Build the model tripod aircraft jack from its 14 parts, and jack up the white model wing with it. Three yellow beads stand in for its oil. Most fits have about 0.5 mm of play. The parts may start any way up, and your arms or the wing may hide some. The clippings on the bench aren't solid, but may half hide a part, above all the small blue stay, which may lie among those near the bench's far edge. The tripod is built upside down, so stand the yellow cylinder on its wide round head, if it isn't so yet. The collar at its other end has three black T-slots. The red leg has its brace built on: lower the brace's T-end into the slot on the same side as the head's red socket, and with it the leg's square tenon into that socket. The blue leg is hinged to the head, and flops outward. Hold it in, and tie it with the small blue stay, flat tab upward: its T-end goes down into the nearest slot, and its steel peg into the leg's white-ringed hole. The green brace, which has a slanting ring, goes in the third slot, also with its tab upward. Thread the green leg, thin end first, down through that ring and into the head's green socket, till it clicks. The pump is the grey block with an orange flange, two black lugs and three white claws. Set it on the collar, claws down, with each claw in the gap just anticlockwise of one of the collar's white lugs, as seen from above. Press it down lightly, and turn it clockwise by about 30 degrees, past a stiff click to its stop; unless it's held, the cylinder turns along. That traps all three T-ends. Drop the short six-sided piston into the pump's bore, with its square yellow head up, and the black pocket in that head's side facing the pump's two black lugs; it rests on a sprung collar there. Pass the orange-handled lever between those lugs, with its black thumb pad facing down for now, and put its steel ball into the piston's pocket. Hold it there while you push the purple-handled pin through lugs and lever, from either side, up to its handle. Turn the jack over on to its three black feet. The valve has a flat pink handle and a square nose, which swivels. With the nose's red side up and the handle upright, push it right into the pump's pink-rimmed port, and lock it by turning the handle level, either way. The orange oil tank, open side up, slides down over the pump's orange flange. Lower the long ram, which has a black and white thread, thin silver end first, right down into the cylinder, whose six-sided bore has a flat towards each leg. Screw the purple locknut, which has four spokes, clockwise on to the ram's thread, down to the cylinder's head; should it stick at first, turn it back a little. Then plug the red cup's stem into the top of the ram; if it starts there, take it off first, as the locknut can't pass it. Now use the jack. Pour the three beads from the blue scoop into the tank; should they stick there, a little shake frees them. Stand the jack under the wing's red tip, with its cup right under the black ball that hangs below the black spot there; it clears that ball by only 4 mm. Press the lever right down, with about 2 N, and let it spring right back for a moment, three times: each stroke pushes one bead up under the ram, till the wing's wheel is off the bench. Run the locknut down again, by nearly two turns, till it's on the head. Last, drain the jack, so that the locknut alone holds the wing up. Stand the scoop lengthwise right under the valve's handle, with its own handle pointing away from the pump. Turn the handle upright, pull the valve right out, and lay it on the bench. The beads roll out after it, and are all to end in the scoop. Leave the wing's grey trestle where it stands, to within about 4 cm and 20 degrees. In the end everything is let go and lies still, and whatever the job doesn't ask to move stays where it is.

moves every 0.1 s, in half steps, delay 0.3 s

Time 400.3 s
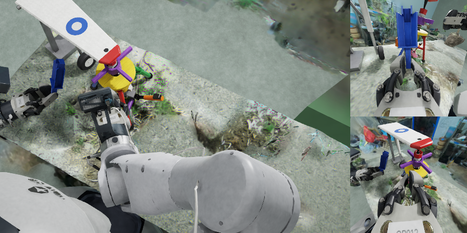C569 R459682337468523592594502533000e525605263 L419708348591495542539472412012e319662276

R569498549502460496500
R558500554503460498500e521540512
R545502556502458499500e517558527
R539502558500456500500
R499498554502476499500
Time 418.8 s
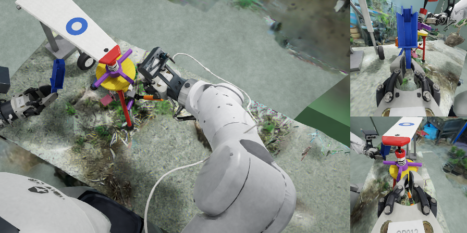C569 R474686355419525554556500583000e525611266 L419708348591495542539472412012e319662276

R469504446497552502500
R457504450496550501500e508472477
R447502459498546501500e505496494
R445500471500546503500
R442504480498542504500
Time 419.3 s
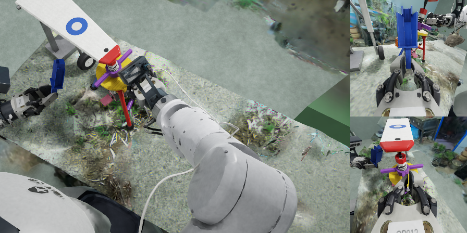C569 R469686353442524578580499560000e522605265 L419708348591495542539472412012e319662276

R439504487498538504500
R447502498500534503500
R452502502500528503500
R471502504500516503500
R483502500e481500508
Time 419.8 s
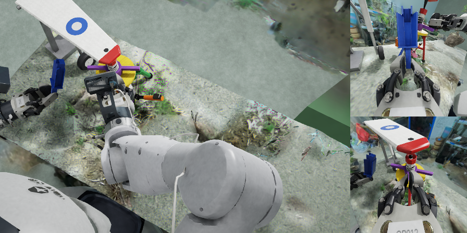C569 R459687349479524595598498522000e520610269 L419708348591495542539472412012e319662276

Re487488502
hold
hold
hold
hold
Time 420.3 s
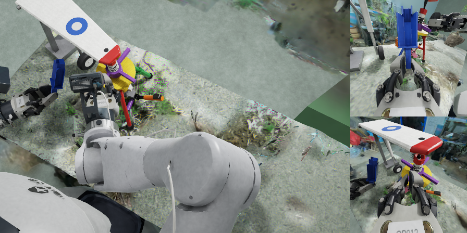C569 R454687349488524596599500512000e515615273 L419708348591495542539472412012e319662276

R503500473
R507500448
R505504438e497478492
R506504442e485470496
R525500465499476498500
R548502485499454498500
R583502507499454496500
